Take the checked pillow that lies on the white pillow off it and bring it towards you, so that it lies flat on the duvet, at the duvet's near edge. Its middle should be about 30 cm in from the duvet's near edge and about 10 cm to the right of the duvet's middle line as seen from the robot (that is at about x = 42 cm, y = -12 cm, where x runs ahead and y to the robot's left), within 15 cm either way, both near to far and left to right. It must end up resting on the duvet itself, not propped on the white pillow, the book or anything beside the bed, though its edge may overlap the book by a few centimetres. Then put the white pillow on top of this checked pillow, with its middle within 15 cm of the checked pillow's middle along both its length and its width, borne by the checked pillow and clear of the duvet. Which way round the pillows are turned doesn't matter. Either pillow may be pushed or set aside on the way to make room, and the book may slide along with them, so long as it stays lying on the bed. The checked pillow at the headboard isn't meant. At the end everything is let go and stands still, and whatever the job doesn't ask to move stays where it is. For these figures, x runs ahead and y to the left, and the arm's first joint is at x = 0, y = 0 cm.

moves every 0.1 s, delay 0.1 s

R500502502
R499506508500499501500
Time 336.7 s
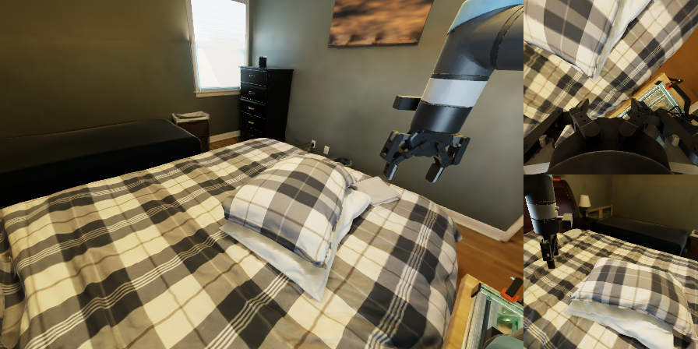C530 R581557341501600499600499495085

R497514518500497502500
R496524529500494504500
R496535541500492506500
R497546552501490507500
R499556561501487509500
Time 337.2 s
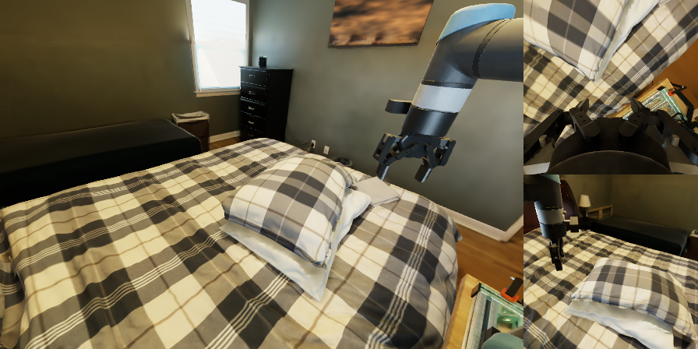C530 R580562349497600500600503500085

R502566567502485510500
R505575571504484511500
R510583573505482512500
R516590572507481512500
R521595568509480512500
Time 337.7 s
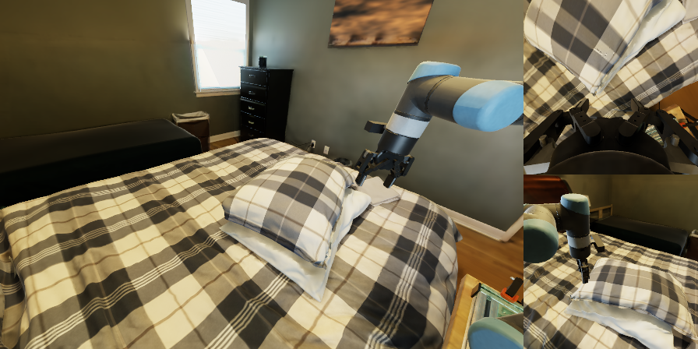C530 R581580368487599502598512515085

R526598562511479512500
R531599555512478512500
R534599546514478511500
R536596537516478510500
R537592528517478509500
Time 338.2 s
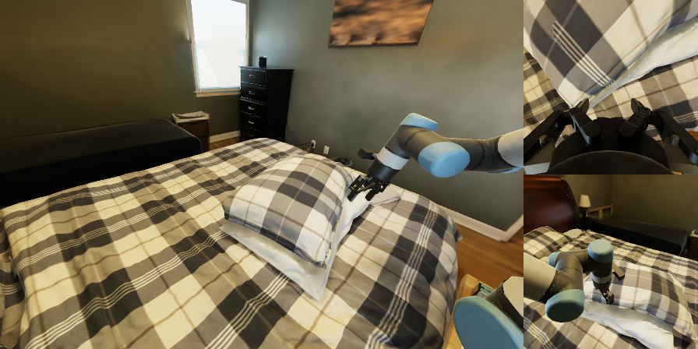C530 R589612389472596510589521540085

R536586519519479508500
R535579511519480507500
R533571503520481506500
R530562497520482505500
R526554493519483503500
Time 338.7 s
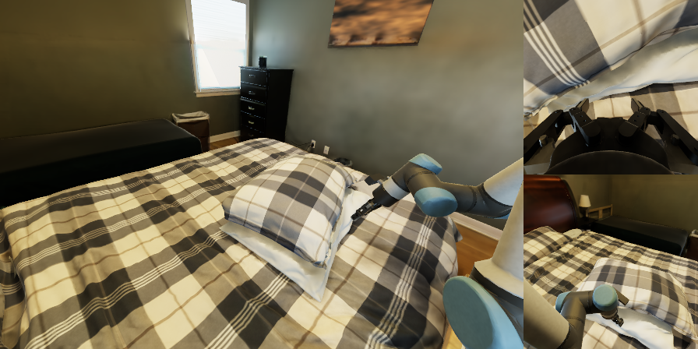C530 R600636395462590522576517562085

R522545490519485502500
R519538488517487501500
R515530487516489500500
R512524488513490500500
R509518489510492500500
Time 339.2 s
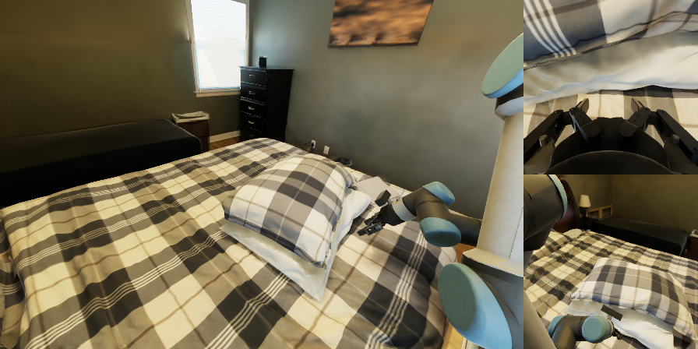C530 R607648393457584533566505575085

R506512491507494500500
R503508493504497500500
R501505495
R500503496
R500502497
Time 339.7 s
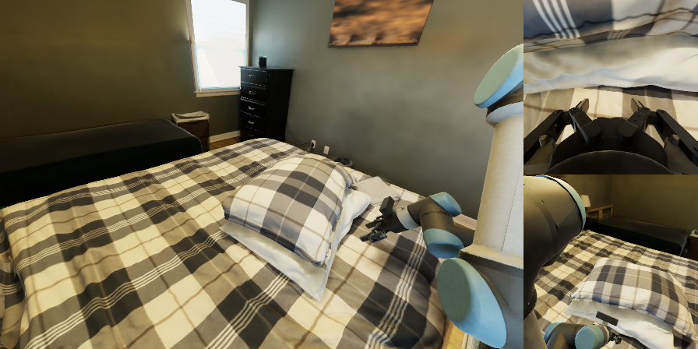C530 R608650391455582536563500578085

R499502497
R499501497
R499501498
hold
hold
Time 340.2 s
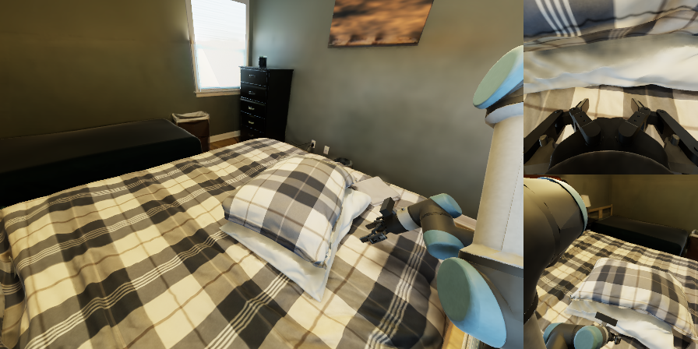C530 R608651390455582536563500578085

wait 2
R497505502
R494509504
R491514506
R489517507
R488518508
R488518508
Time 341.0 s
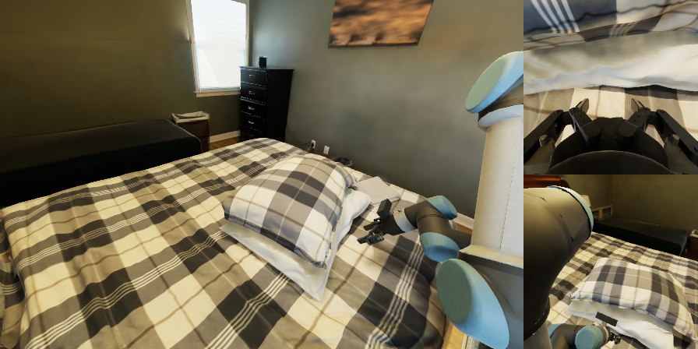C530 R606654391455582535563501578085

R488518508
R487518508501499500500
R487519508
R487519508
R486519508
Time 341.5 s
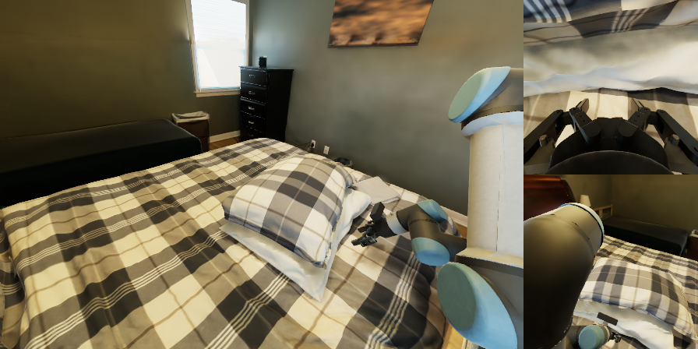C530 R602660394455582536562500578085

R487518508
R485513509
R483509510
R481505512500501499500
R480503513
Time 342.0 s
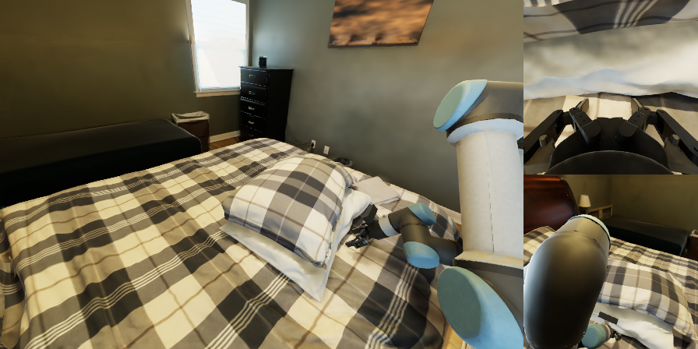C530 R598664396455582536562500578085

R479501513
R479501513500502500500
R478500513
R478500514
R482500511
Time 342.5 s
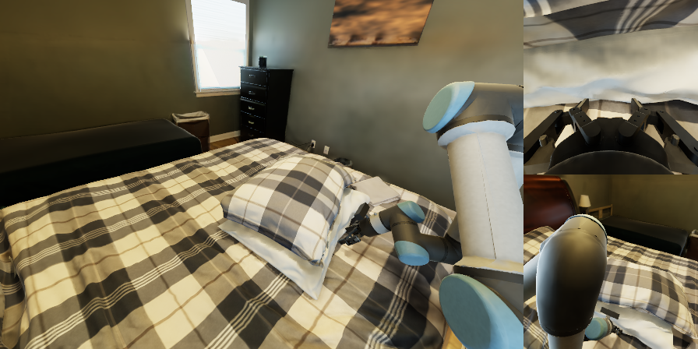C530 R592664400455582536564500577085

R482500511500501500500
R482500511
R480500512500502500500
R479500513
R478500513
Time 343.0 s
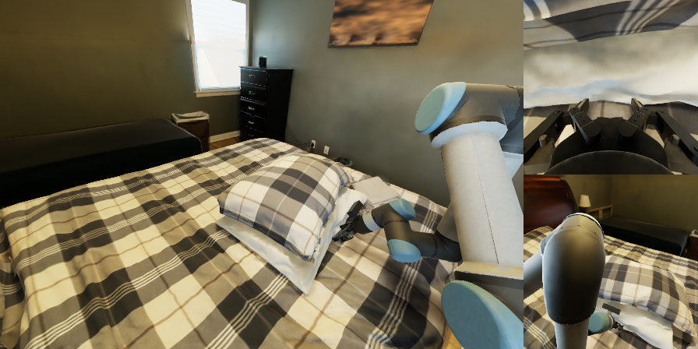C530 R586664403456582537565501576085

R478500513500502499500
R477500513
R477500513500502499500
R481500510
R481501510
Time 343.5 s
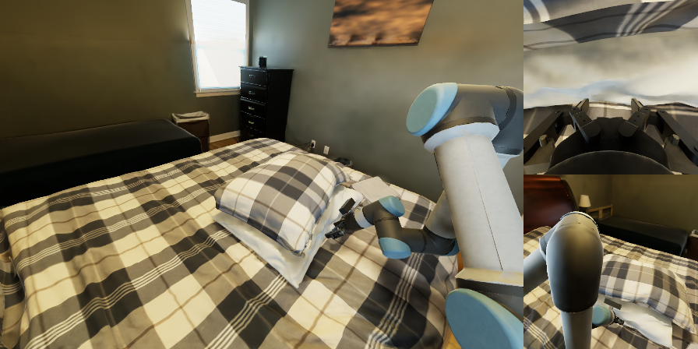C530 R580664407457582538566500575085

R481501511500502500500
R480501511
R479501512
R478501513500502500500
R477501513
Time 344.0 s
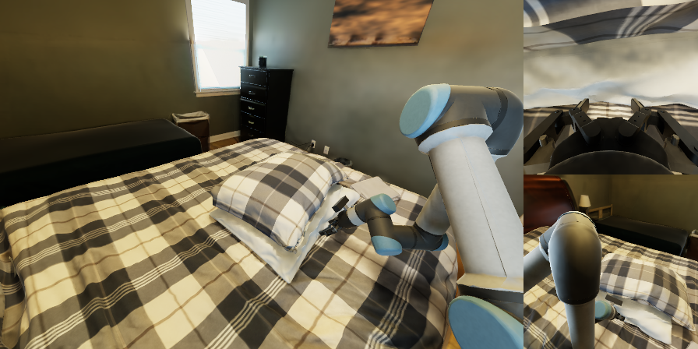C530 R575664410458582539568500574085

R477501513500502500500
R477501513500502500500
R482501510
R482501510500502500500
R481501510
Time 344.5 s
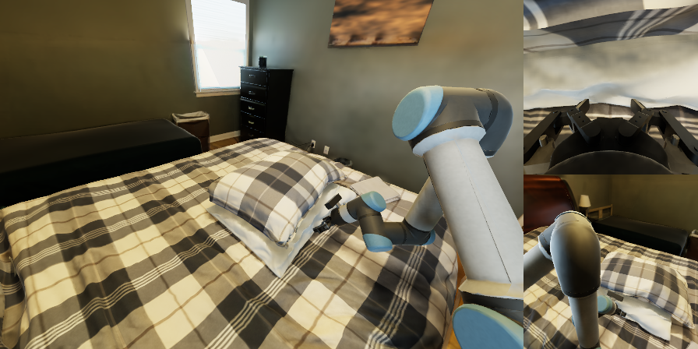C530 R569664414458582540569500572085

R480501511500502500500
R479501512
R478501513500502500500
R478501513
R479500512500502500500
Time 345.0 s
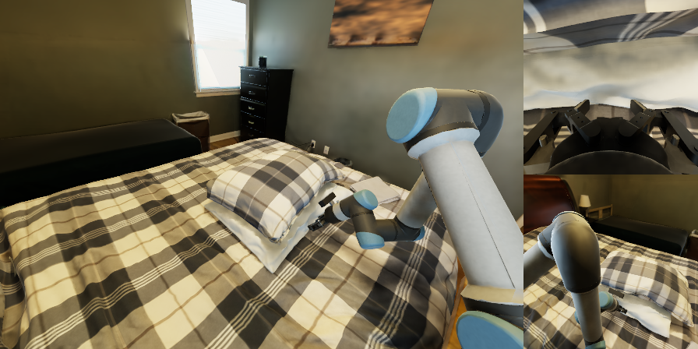C530 R563664417459582541571500571085

R481500511
R482500510500502500500
R486500508
R492496503
R498492498
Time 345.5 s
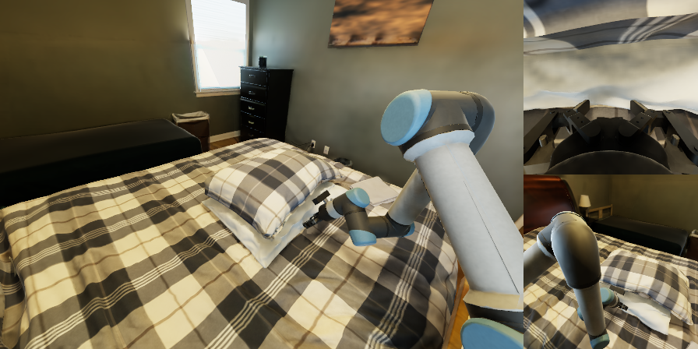C530 R559664420460582541572500569085

R503488494
R506484491
R509481489
R509482491
R507486494
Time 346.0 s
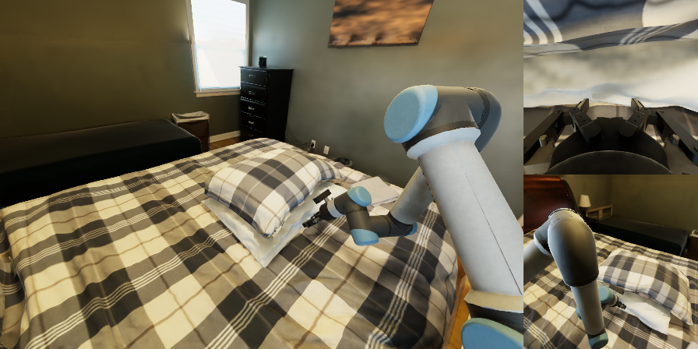C530 R560661417460582541572501569085

R504490497
R502493499
R501495500
R500496501
R500497501
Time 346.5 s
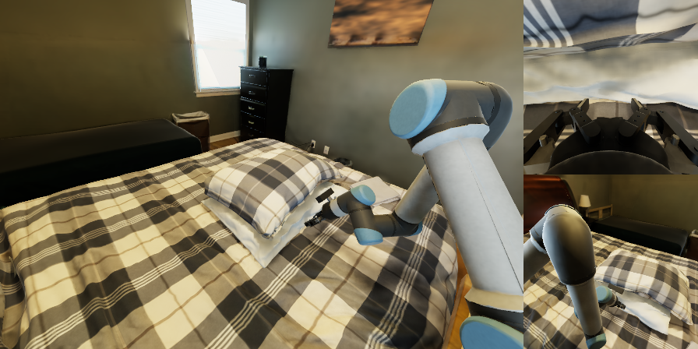C530 R561659416460582541572500569085

hold
hold
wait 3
R500494502
R499476506
R499449511
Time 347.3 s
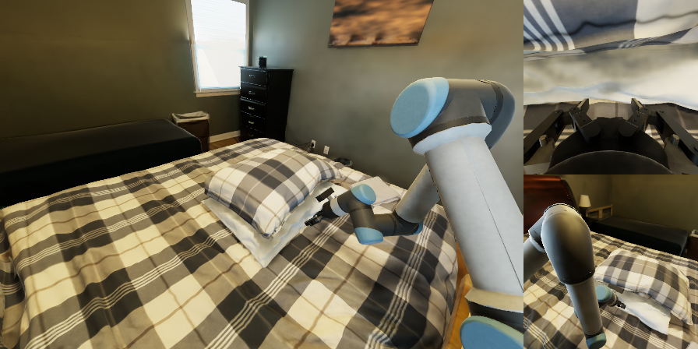C530 R561657417460582541572500569085

R499418514
R500390512
R501371505
R501396500
R502394492
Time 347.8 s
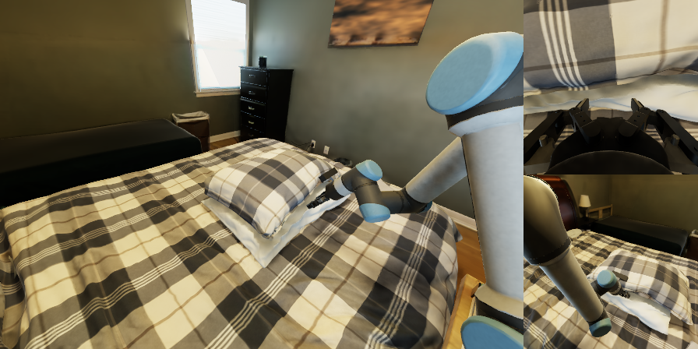C530 R561629421460582542572500569085

R503398484
R503404480
R503422480
R502447484
R502469489
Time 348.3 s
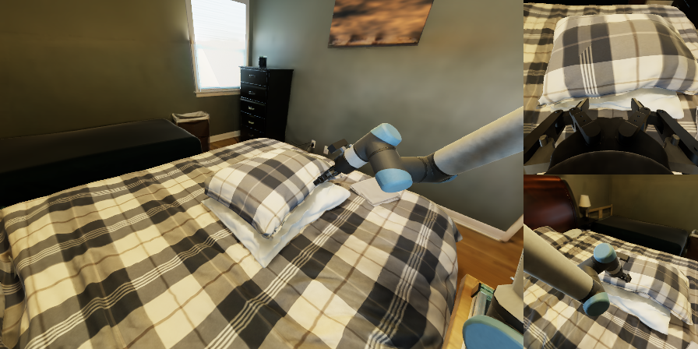C530 R562601416460582542572500569085

R501484493
R501493496
R500497498
hold
hold
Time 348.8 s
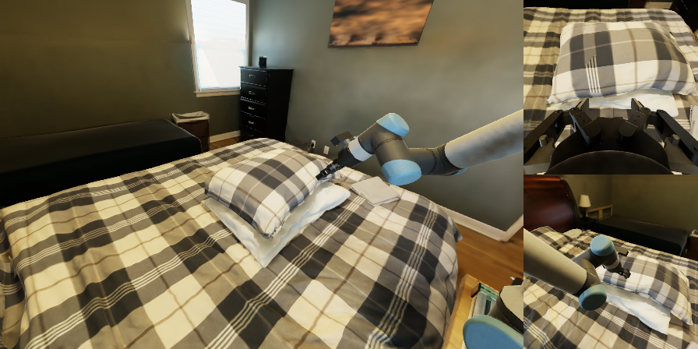C530 R562597415460582542572500569085

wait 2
R499500503
R497499511
R494497523
R489495538
R483494553
R477493568501500500500
R471492580
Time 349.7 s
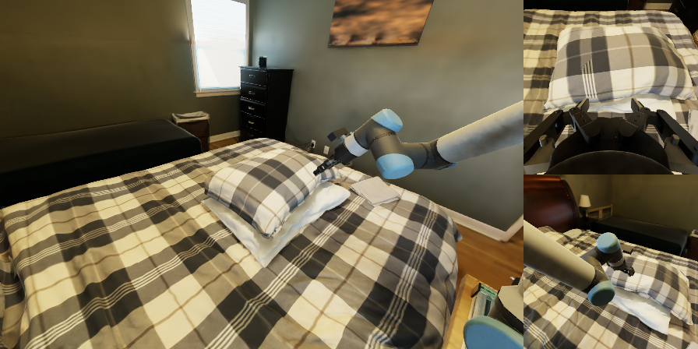C530 R559595424460582542572500569085

R465493591501499501500
R460494598
R455496603501499501500
R450499604502499501500
R446502604502499502500
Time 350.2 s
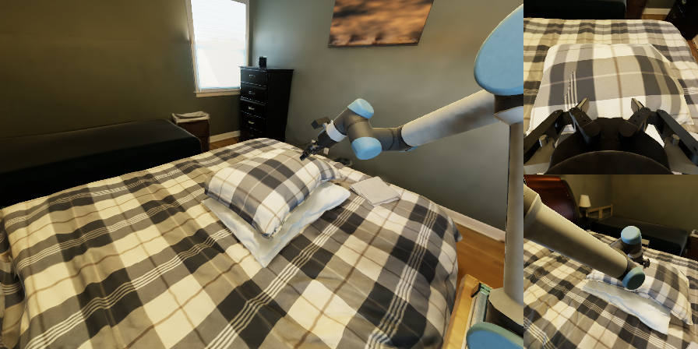C530 R548593453459581543572500570085

R443506600
R440510595502498502500
R439513588
R439516580
R439519571501498501500
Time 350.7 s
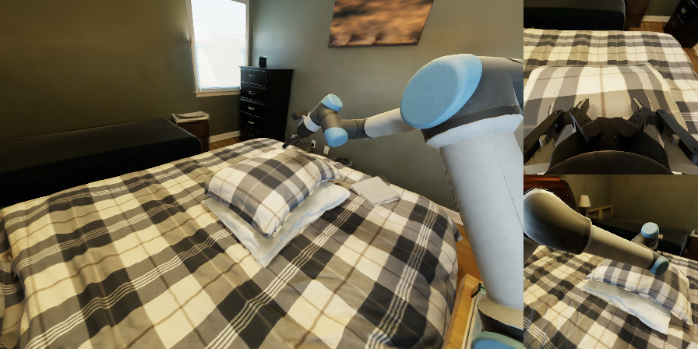C530 R531594482457579544571500571085

R441521561501499502500
R444522551
R448523542501499502500
R453523533
R459522525
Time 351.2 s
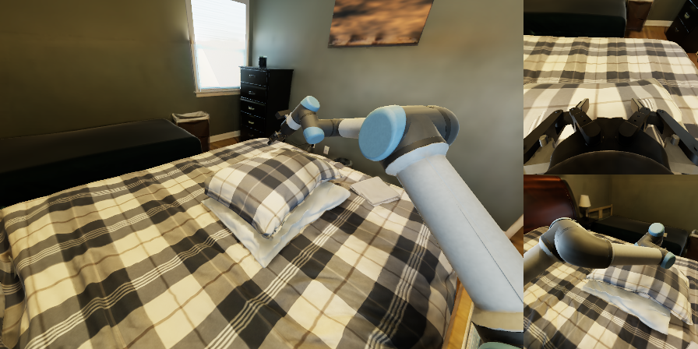C530 R515598499455577544570500571085

R465520519501499501500
R472518513
R479515508
R486512504
R491509502
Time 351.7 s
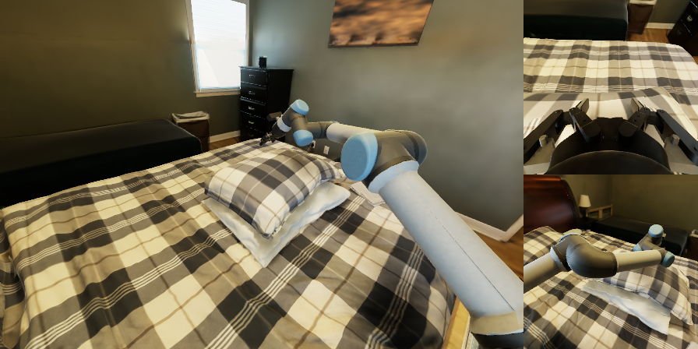C530 R506602504454576545569500572085

R494507500
R496507500
R497506499
R498506499
R499504499
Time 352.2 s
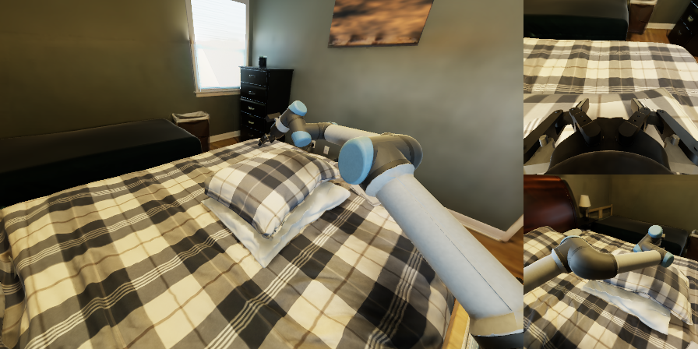C530 R505603504454576545569500572085

R499502500
hold
hold
hold
hold
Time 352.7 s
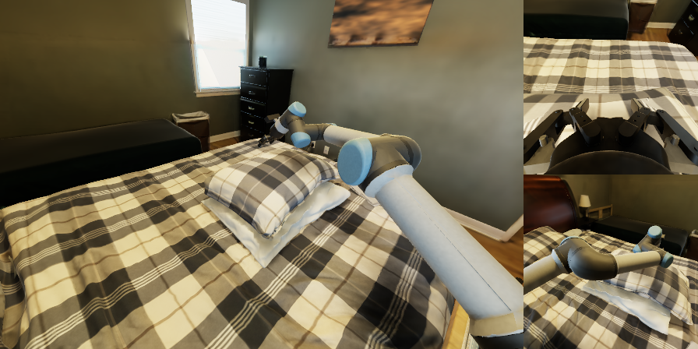C530 R505604504454577545569500572085

hold
R500505501
R499511501
R499517502
R498521502
R497523503
R497524503
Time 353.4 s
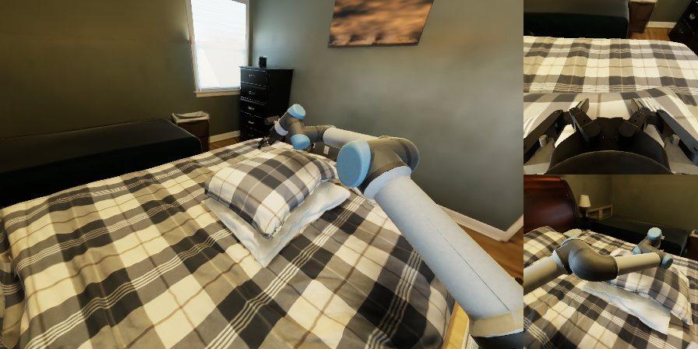C530 R505608504454577544569500572085

R497519502
R502513497
R507508492499500499500
R511504487
R514500484498501498500
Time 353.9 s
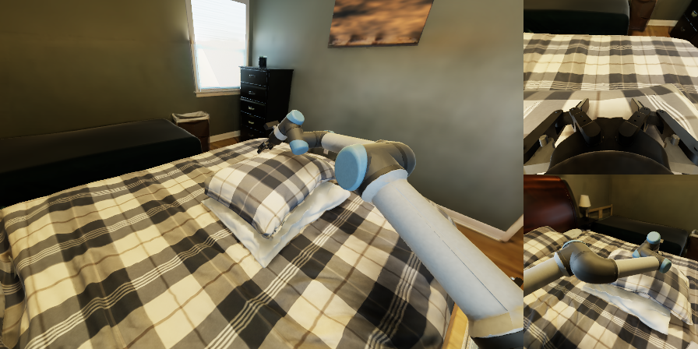C530 R505614504454577544569501572085

R516496483
R518495483499501498500
R519495483499501498500
R519495482499501498500
R516495486
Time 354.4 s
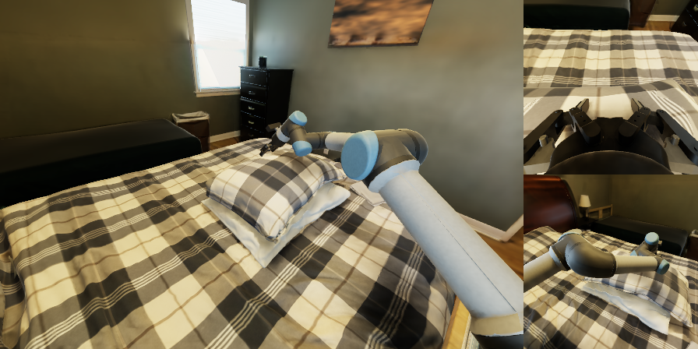C530 R509615498456579542570501572085

R516495486499501498500
R516495486498501498500
R517495484498501498500
R518495483498501497500
R519495482498501497500
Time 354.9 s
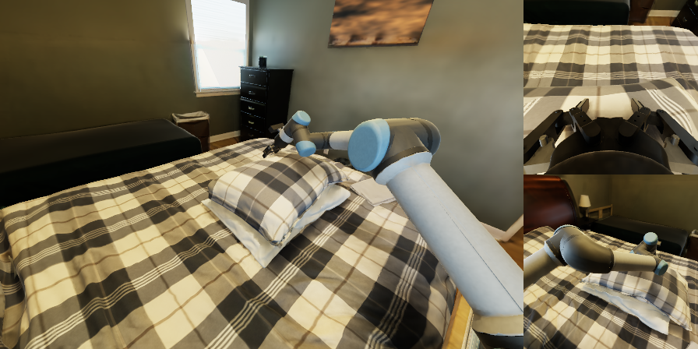C530 R513615493458581541570501571085

R519495482498501497500
R519496482498501497500
R519496482498501498500
R516496486
R516496485498501498500
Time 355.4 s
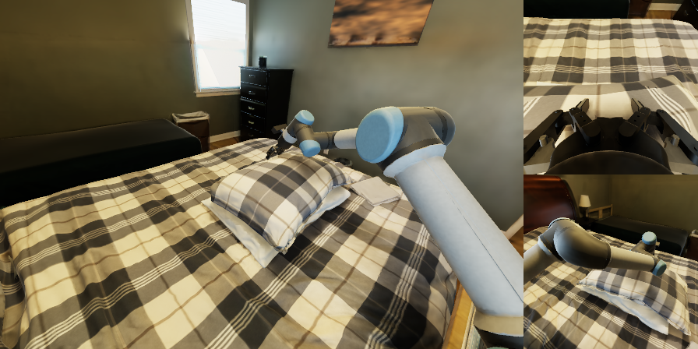C530 R517614488460583539571501570085

R516497484498502498500
R517497483498502497500
R517498481498502497500
R518498481497502497500
R518498480497501497500
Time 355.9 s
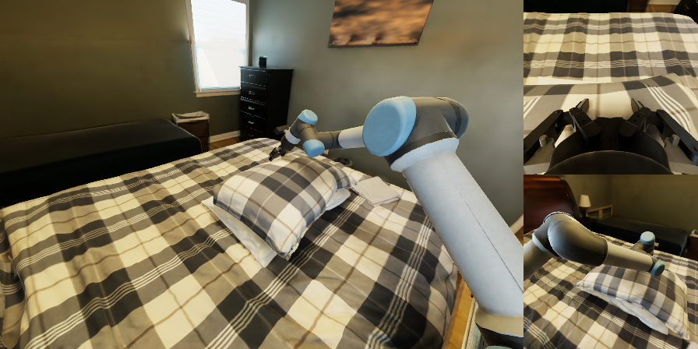C530 R521614483463585538572500569085

R518498480497501497500
R518498480497501497500
R515498484498501497500
R515498484497501497500
R515498483497502497500
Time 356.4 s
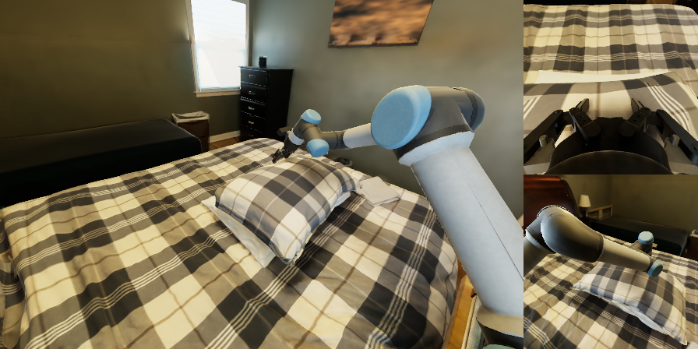C530 R525614477466587536573500569085

R516499481497502497500
R517499480497502497500
R517499479497502497500
R517499479497501497500
R517499479497501497500
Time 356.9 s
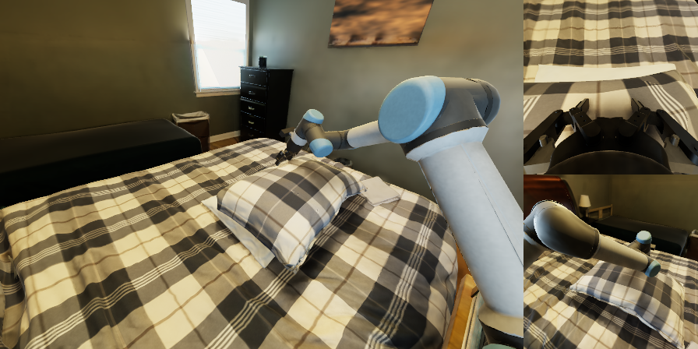C530 R529615471469589534574500568085

R518499479497501497500
R515499483497501497500
R515500483497501497500
R515501482497502497500
R516501481497502497500
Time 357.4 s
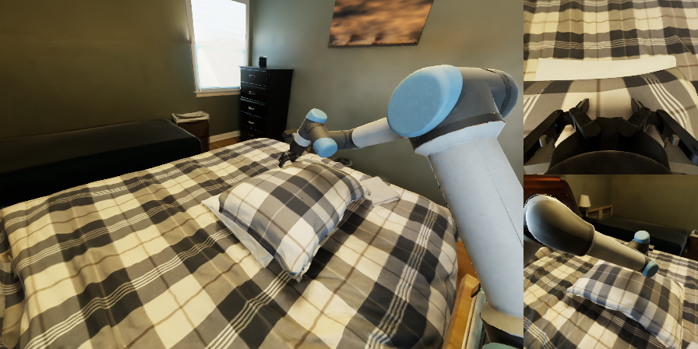C530 R533615466471591531574500567085

R516502479496502497500
R517503478496502497500
R517503478496501497500
R517504477496501497500
R517504477496501497500
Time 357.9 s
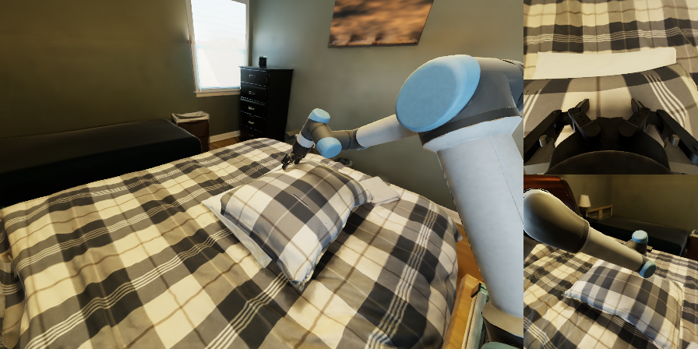C530 R537615460474592529575500566085

R515504481497501497500
R515504481497501497500
R515505481496501497500
R515506480496500497500
R516506478496500497500
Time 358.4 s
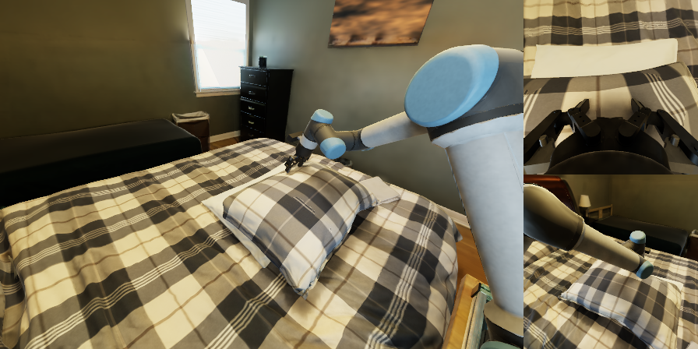C530 R541616455477594527576500565085

R516506477496500497500
R517506477496500497500
R517507477496500496500
R517507476496500496500
R514506481496500497500
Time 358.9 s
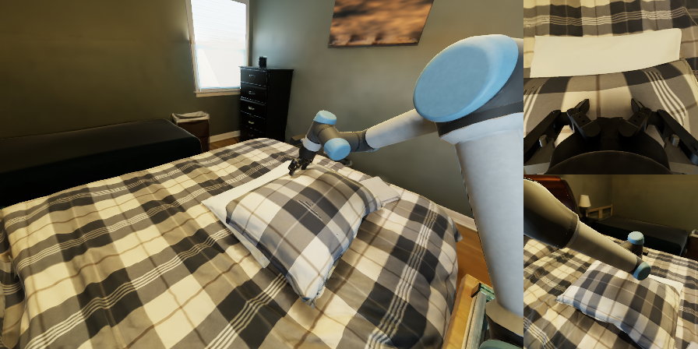C530 R544617449480595524575500566085

R514506480496500497500
R514507480496500497500
R515507479496500497500
R516508477496500497500
R517508476496500497500
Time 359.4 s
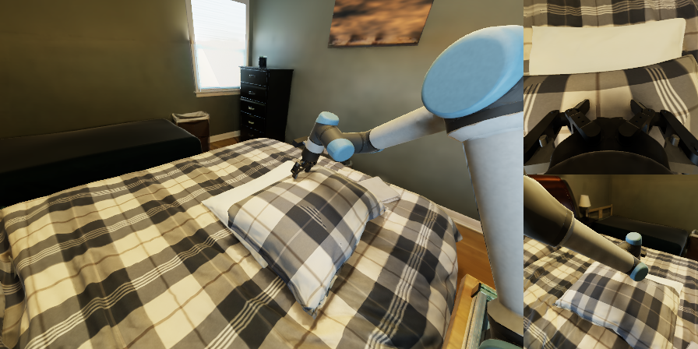C530 R548618444482596521575500566085

R517508476496500497500
R517507477496500497500
R516505477496500497500
R513503482497500497500
R513503482497500497500
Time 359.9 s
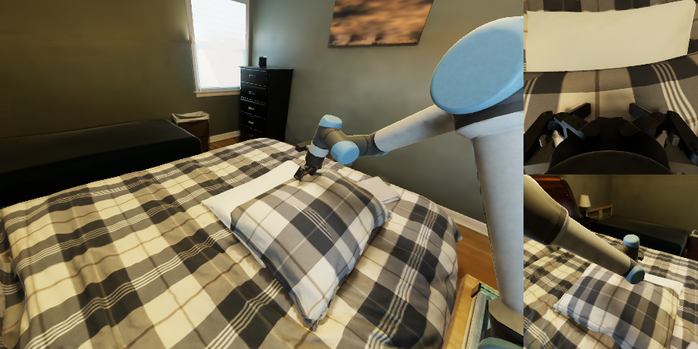C530 R552621437485598516575500566085

R513503482497499497500
R513503481497499497500
R514503479497499497500
R514503478497500497500
R515504478497500497500
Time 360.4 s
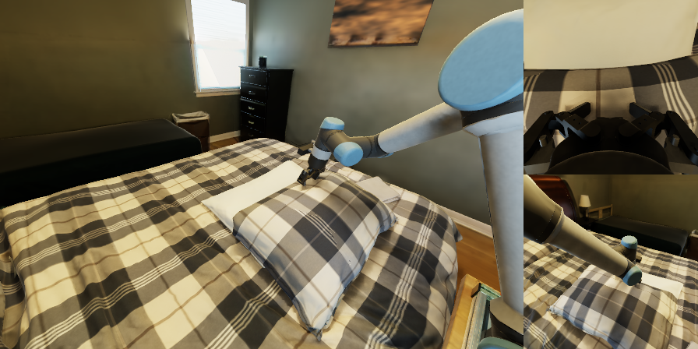C530 R555622432488598513575500567085

R515504478497500497500
R515504478497500497500
R512503482498500498500
R512502482
R512503482498500499500
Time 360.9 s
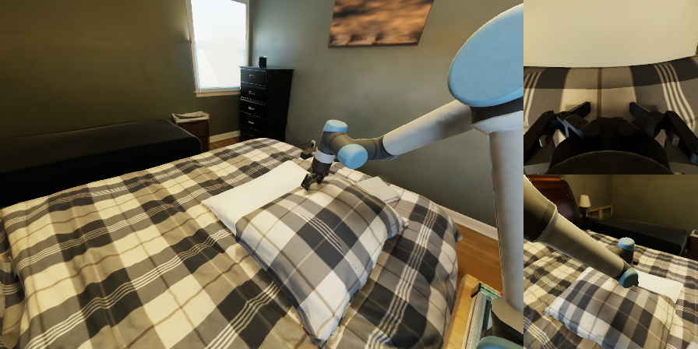C530 R558624426491599510575500567085

R513503481
R514503480
R514504479499499499500
R514504478
R514504478499499498500
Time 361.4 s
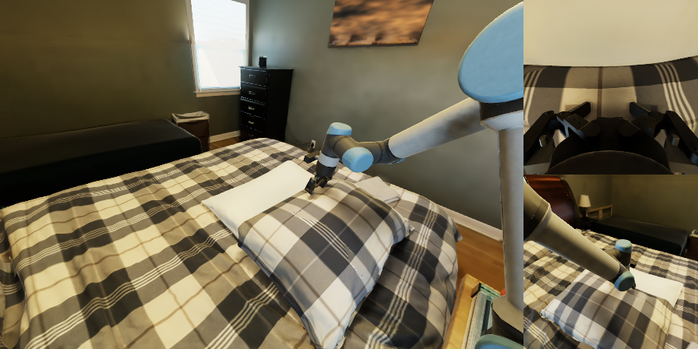C530 R562625420491599509574500567085

R514504478
R512503483
R512504483
R512504482
R512505481
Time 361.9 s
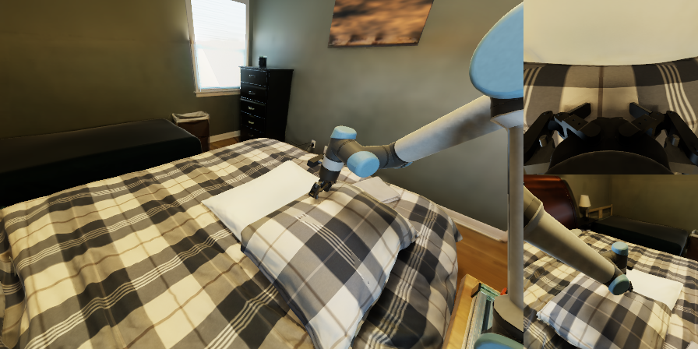C530 R565627415493599508574500567085

R513505479
R513506478
R514506478
R514506477
R514507477
